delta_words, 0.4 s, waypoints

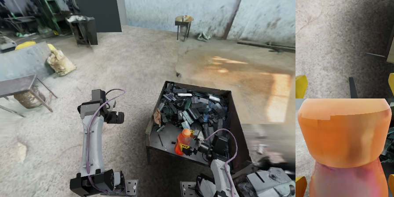R 208 680 324, -80 15 58, 59 7 80, 94. L -219 551 386, 1 90 44, 100 0 -2, 94. Camera 845, -2 71 71, 100 2 0

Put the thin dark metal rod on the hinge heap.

R right 20 up 134 near 5 tipnear 3 cw 13 tipright 7 open 1 L right 0
